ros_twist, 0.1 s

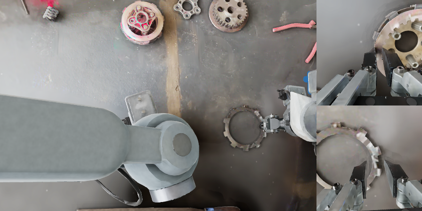R 399 -273 19, 0 0 -100, 21 -98 0, 25. L 278 16 48, 0 1 -100, 53 -85 -1, 10. Camera 280 52 699, 15 -6 -99, 23 -97 10

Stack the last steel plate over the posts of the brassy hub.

right_twist: {linear: {x: -0.007, y: 0.001, z: -0.026}, angular: {x: 0.00, y: 0.00, z: 0.00}}
right_gripper: {position: 0.025}
left_twist: {linear: {x: 0.003, y: 0.004, z: -0.030}, angular: {x: 0.00, y: 0.00, z: 0.00}}
left_gripper: {position: 0.000}
